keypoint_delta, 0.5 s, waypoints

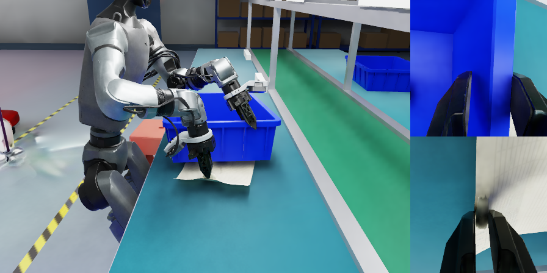R 9 402 751, 23 97 -5, 21 0 98, 9. L 128 323 872, 49 82 -31, 7 -39 -92, 28. Camera 467, 0 38 93, 100 0 0

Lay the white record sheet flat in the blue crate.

R525314438513497576506486558 L500500500498511525502489475
